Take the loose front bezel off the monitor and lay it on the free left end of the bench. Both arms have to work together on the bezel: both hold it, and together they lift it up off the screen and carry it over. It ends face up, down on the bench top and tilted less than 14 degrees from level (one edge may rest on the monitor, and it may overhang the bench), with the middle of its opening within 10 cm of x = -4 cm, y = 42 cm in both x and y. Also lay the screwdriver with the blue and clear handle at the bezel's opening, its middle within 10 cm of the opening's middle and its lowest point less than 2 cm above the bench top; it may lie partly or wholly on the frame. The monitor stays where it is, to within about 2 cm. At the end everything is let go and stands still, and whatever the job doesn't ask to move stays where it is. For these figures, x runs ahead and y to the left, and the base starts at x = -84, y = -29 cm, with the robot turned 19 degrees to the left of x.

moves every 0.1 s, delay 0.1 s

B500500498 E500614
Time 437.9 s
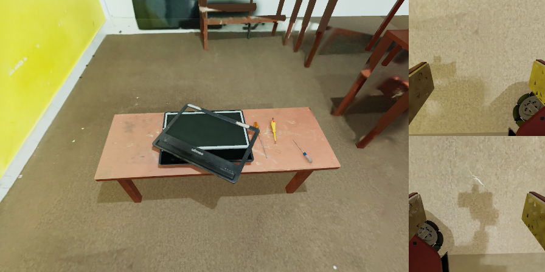C552 R600722246499598521600501502074e605621166 L398722247499597524600500503074e394621165 E500554

R499501497 L503501498 E500614
R499501497 L503501498 E500569
L502501499 E500517
L503501499
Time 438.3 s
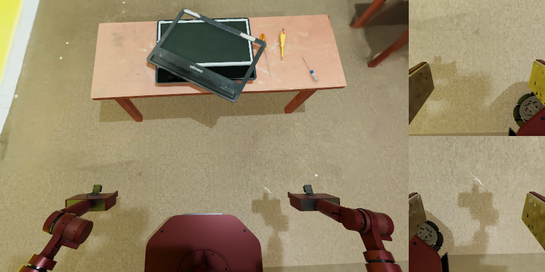C574 R605715244499598521600501502074e610613164 L403714245499597524600500503074e399613163 E500574

L503501499
L505501506e501502505
L514501523501503498500e502507518
L525499546503506497500e504512536
L534495567504508496500e506514553
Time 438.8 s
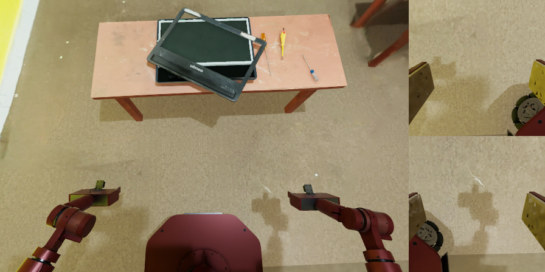C574 R604715244499598521600501502074e610613164 L407714251501597525600499500074e400614169 E500574

L540489581505510496500e508512566
L541480591506511497500e509507575
L540470597506512498500e509500582
L535461597506512499500e509491583
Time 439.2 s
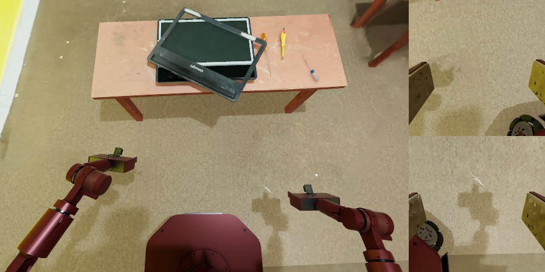C574 R605715244499598521600501502074e610613164 L423709286511594531599494484074e402618196 E500574

L530455592506511501500e509484578
L523453581506509502500e508479568
L516456566506508502500e507478555
L511464548504506502500e505481540
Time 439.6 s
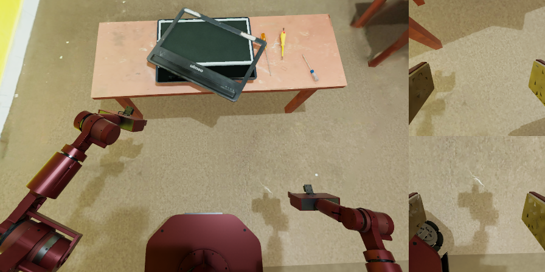C574 R605715244499598521600501502074e610613164 L434691322515592537595497469074e405612226 E500574

L506477529502503502500e504487525
L502491511e502495510
L500498502
hold
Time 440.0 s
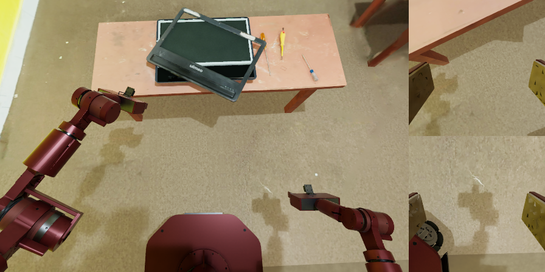C574 R605715244499598521600501502074e609613164 L436682334514591539594500465074e407607236 E500574

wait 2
R495500504500501500500e497502504
R480502515498504502500e486507516
R460502530497508503500e472513532
R443497544497511504500e461514546
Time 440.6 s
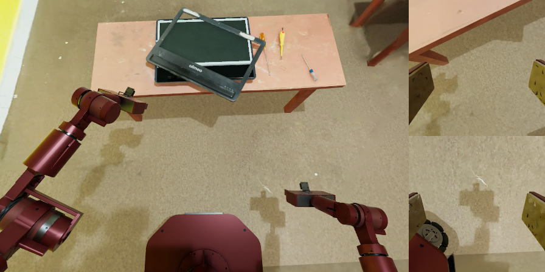C574 R599715248498598519600502496074e605615169 L437682334514591539594500465074e407607236 E500574

R430489554496512504500e453510556
R423477561496512502500e448504564
R419464564498511500500e446495566
R424454561499509498500e447487562
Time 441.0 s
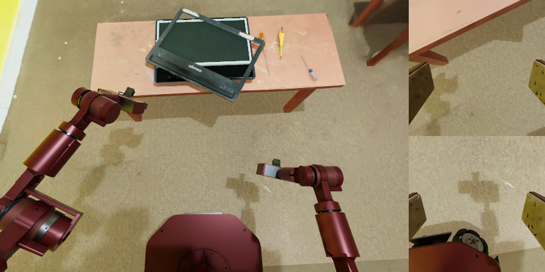C574 R568709270498599513597505477074e585618192 L436682333514591539594501465074e407607236 E500574

R432447555501508497500e451480555
R446448544502507496500e460478543
R460456533503505497500e470481531
R477473519502502498500e483488517
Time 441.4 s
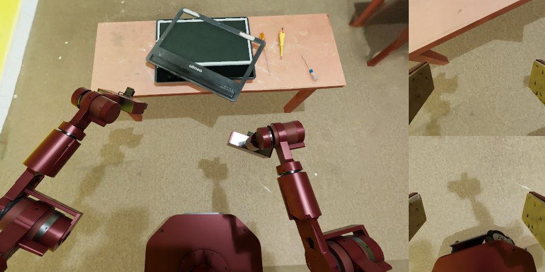C574 R542688290503599514594502465074e566611213 L436682333514591539594501465074e407607236 E500574

R492489507e493495507
R499498501
hold
hold
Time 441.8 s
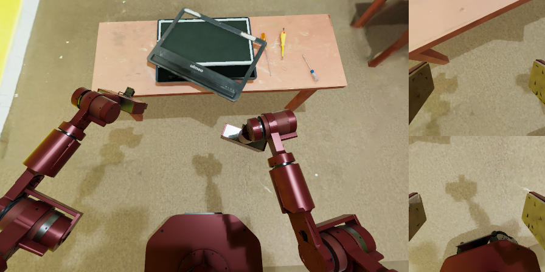C574 R538684293505599515593501464074e562608217 L436682333514591539594501465074e407607237 E500574

hold
B505501499
B510501498
B515502498
B518502497
B518503497
B518503497
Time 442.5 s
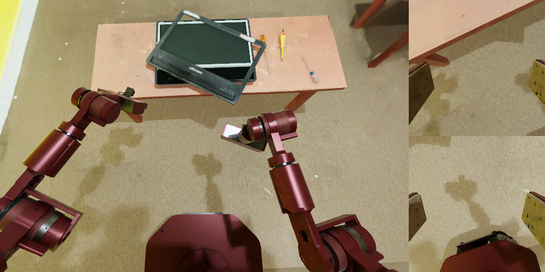C575 R536685292505599515593501463074e559609215 L435683333515591539593501464074e404608236 E500574

B518503497
B518503497
B518503497
B518503497
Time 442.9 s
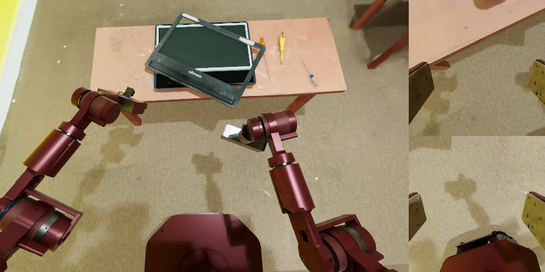C575 R534682292505599515593501463074e557606215 L432680333515591539593501464074e401606236 E500574

B518503497
B519503497
B519503497
B519503497
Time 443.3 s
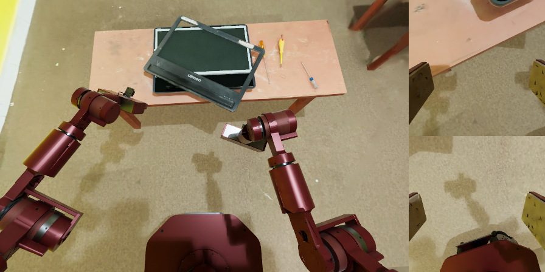C574 R533685300505599515594501465074e558610223 L431684339514591539594501465074e402609242 E500574

B518503497
B518504497
B518504497
B518504497
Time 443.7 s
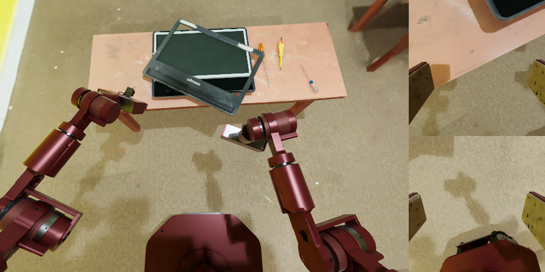C575 R532690299505599515593501464074e556614222 L431688339514591539593501464074e401613242 E500574

B519503496
B518503496
B518503497
B518503497
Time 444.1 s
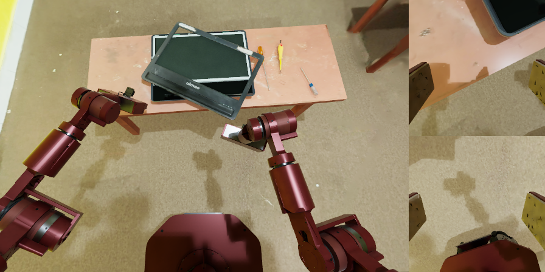C574 R533685297505599515594501465074e558609220 L431683336514591539594501466074e402608238 E500574

B518503497
B519503497
B519503497
B519503497
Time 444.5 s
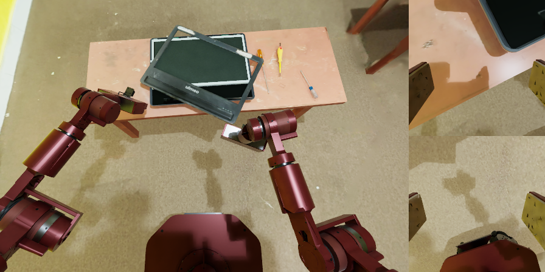C575 R529681292505599515594501465074e554605216 L427679332514591539594500465074e398605234 E500574

B518503497
B518504496
B518504497
B518504497
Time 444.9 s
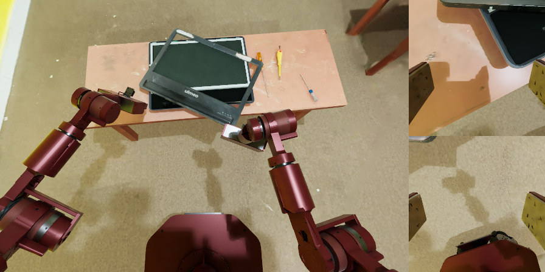C574 R532684297505599515593501464074e557608221 L431682338514591539594501465074e401608240 E500574

B518503497
B518503497
B518503496
B518503496
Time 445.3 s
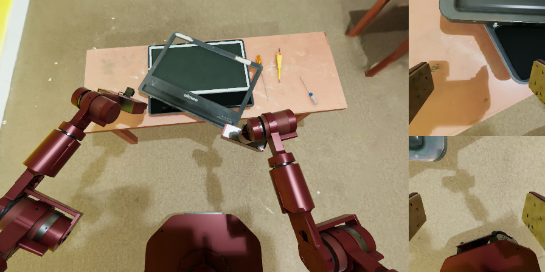C574 R537688293505599515593501464074e561613217 L435687334514591539593501464074e405612237 E500574

B519503497
B519503497
B519503497
B518503497
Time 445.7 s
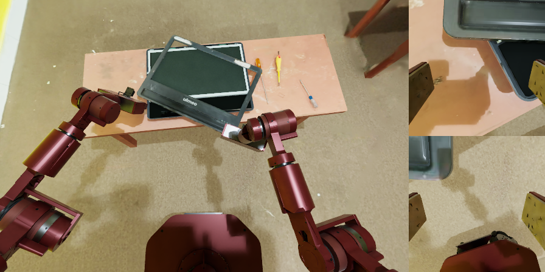C574 R532681301505599515593501463074e556605224 L430679342515591539593501464074e400604245 E500574

B518503497
B518504497
B518504497
B518504496
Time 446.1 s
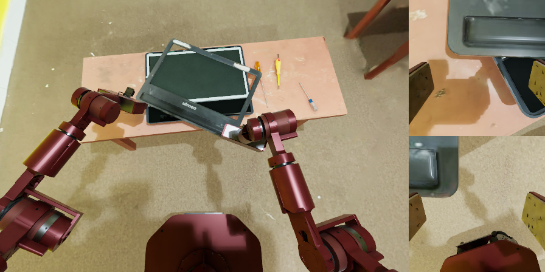C574 R534685297505599515593501464074e559609220 L432683337514591539594500465074e403608239 E500574

B518503497
B518503497
B518503497
B518503497
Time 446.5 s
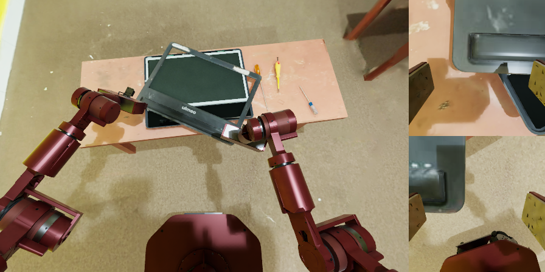C574 R533684297505599515593501464074e557608220 L432682338514591539593500464074e401608241 E500574

B519503497
B519503497
B519503496
B518503496
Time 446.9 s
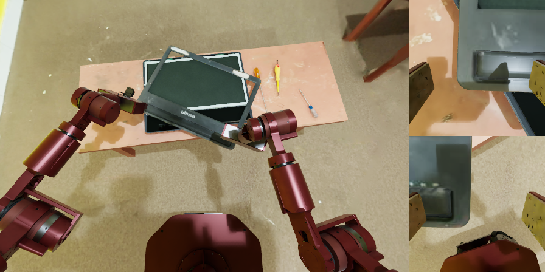C574 R533685299505599515593501464074e556609222 L431683339514591539593501464074e401608242 E500574

B518504497
B518504497
B518504497
B518503497
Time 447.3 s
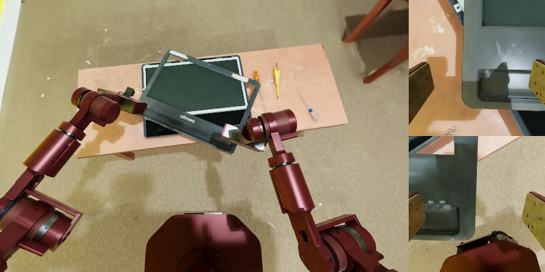C575 R533683296505599515594501465074e558608220 L432682336514591539594500465074e402607239 E500574

B518503497
B518503497
B518503497
B518503497
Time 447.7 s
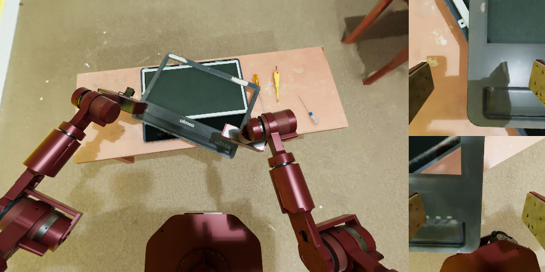C575 R534685295505599515593501464074e558609218 L432683335514591539594500465074e402608238 E500574

B518503496
B518503496
B518503497
B518503497
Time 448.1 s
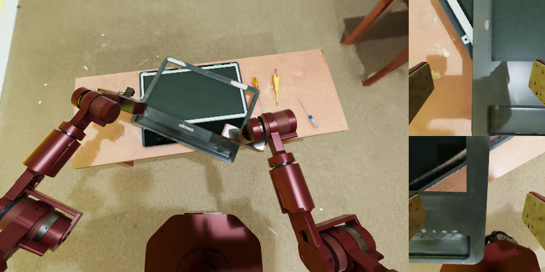C574 R532685295505599515594501465074e556609219 L429683334514591539594500466074e401609237 E500574

B519504497
B519504497
B519504497
B518503497
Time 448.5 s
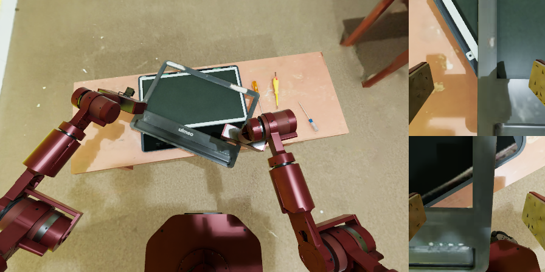C575 R535682294505599515593501464074e559607217 L434681335515591539593500464074e404606238 E500574

B513503498
B508502498
hold
hold
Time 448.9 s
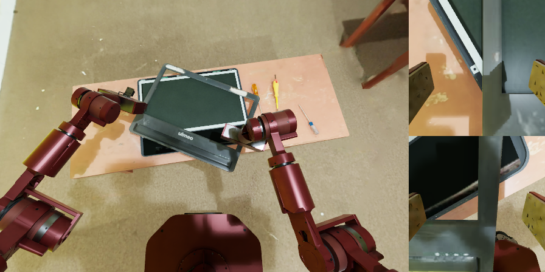C574 R534687294505599515593501464074e559611218 L433685335514591539594500465074e403610237 E500574

hold
hold
hold
R503502501503501499480 L503503502500500500484
R505504502505501498480 L506506503500500500484
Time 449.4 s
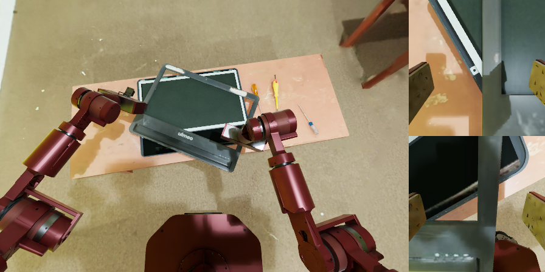C574 R534687294505599515593501464067e559611217 L433686334514591539594500465069e403610237 E500574

R506506500505500498494 L507506502501501500495
R507506501506500498500e512508492 L507505502
R505505500505501498500e513508495 L505505502
R503505500502500498491 L503505502500500500493
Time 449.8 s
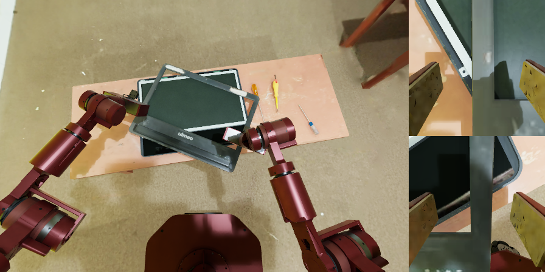C574 R537689295508597523593501463055e561614213 L435689334515591538593500464059e405610238 E500574

R502506501501500499491 L502506502500500500493
R502505502 L502506502
R501504501 L502505502
R501504501501500500500 L501504501
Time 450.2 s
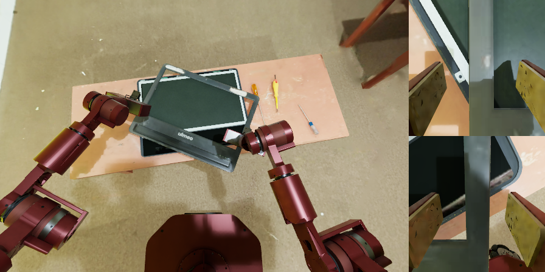C574 R538691295509596525593501463047e563615213 L436692335514591538593500464054e407609239 E500574

R501504501e508503502 L501504501e497497504
R501504500e508503503 L501504501e497497505
R502503501 L500503501
R501503501501500499500 L501503501
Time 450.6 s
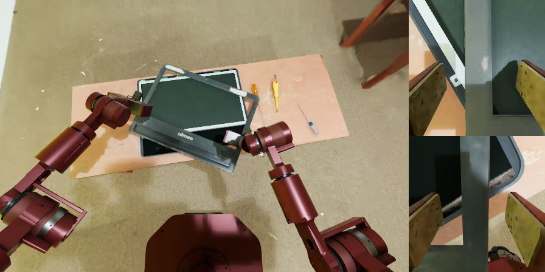C574 R538693295510596526593501463047e565615214 L437693335514591538593501463053e406608241 E500574

R501503501 L501503501
R501502501 L501502501
R500502500 L501502501
R500502500 L501502501
